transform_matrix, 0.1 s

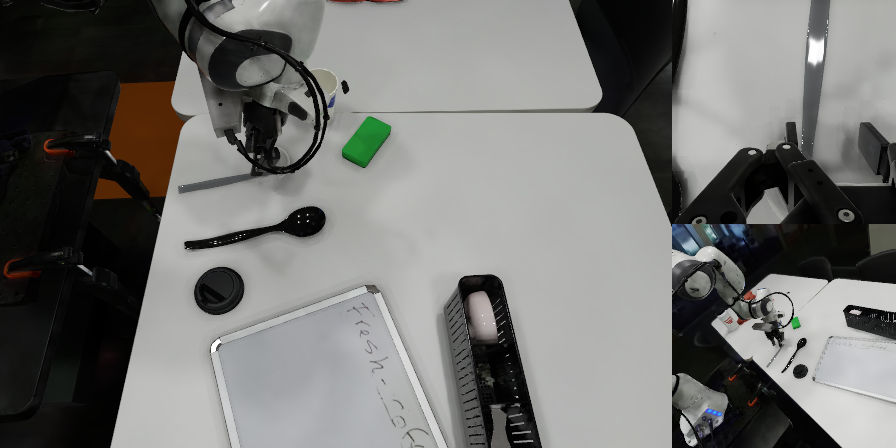R 451 112 35, -33 -9 -94, -26 97 0, 50. Camera 585 -363 682, 1 46 -89, 100 -5 -1
matrix: -0.907 -0.260 -0.330 0.451 -0.246 0.965 -0.085 0.112 0.341 0.004 -0.940 0.035; gripper: 0.050

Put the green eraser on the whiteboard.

matrix: -0.908 -0.270 -0.322 0.452 -0.257 0.963 -0.083 0.111 0.332 0.007 -0.943 0.072
